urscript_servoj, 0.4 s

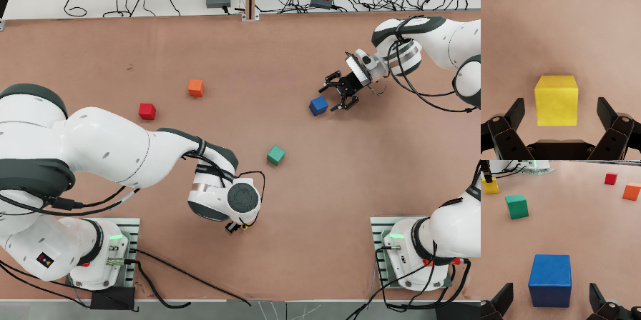R joints -3 46 8 -101 52 108 -146, 523 -283 41, -35 79 -50, 91 41 0, 88. L joints -36 24 -41 -136 32 150 -151, 77 35 47, 1 0 -100, 74 -68 1, 88. Camera -59 21 1036, 33 3 -94, -1 -100 -3
servoj([-0.0455, 0.8060, 0.1319, -1.7620, 0.9160, 1.8924, -2.5524]) # right
rq_move(0) # right
servoj([-0.6299, 0.4149, -0.7147, -2.3771, 0.5627, 2.6235, -2.6413]) # left
rq_move(0) # left

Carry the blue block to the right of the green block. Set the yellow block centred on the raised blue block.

servoj([-0.0151, 0.8146, 0.1373, -1.7902, 0.9327, 1.9612, -2.5671]) # right
rq_move(19) # right
servoj([-0.7196, 0.4424, -0.6160, -2.3832, 0.5622, 2.6817, -2.6439]) # left
rq_move(20) # left
